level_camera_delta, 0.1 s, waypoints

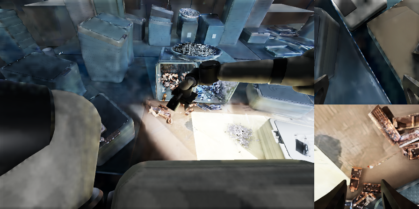R 121 443 398, 3 100 2, -77 1 64, 41. L -420 230 125, 31 93 -21, -57 0 -82, 89. Base. Camera 531, -1 73 68, 100 1 0

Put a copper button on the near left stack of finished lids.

R510506506501496499501 L500500500501500500500 B500500500
